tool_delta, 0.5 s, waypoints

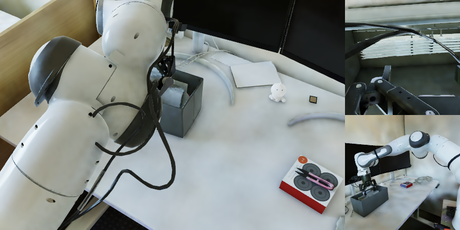R -67 795 856, -7 98 -18, 88 -2 -48, 88. Camera 915, 0 74 67, 100 0 0

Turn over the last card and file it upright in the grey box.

R429470458504524528500
